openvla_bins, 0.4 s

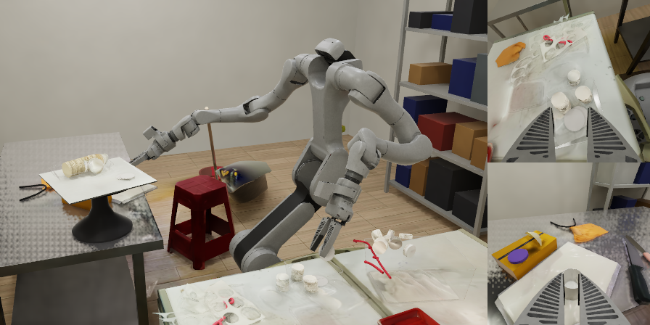R -525 14 2286, -83 54 16, -4 -35 94, 25. L 238 275 1570, -44 90 -4, -28 -9 96, 63. Camera 911, 0 -94 -34

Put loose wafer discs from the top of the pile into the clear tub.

128 128 128 128 128 128 56 122 130 125 127 127 129 136
